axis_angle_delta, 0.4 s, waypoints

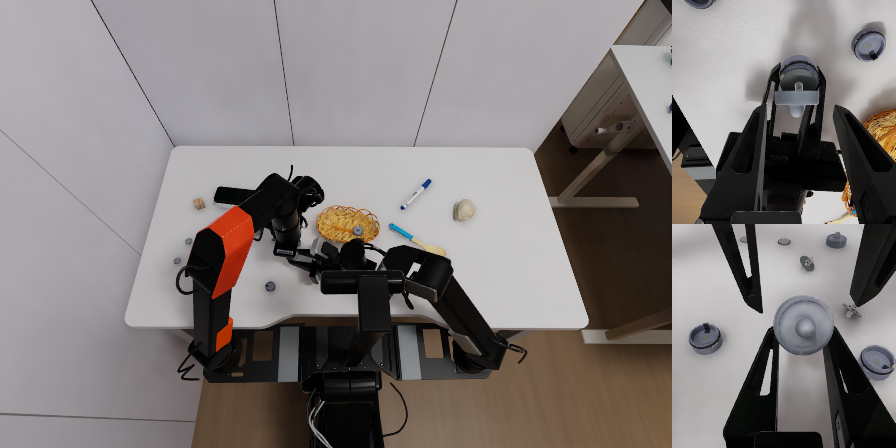R 231 145 55, 27 95 -16, 96 -27 0, 26. L 232 143 97, -1 0 -100, 99 -14 -1, 42. Camera -167 38 937, 49 -1 -87, 0 -100 1

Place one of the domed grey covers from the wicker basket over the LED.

right position: 0.0 0.0 0.0; gripper: 0.0
left position: -0.1 -0.2 -2.0; rotation: 0.47 -0.88 0.04 0.5; gripper: 4.3
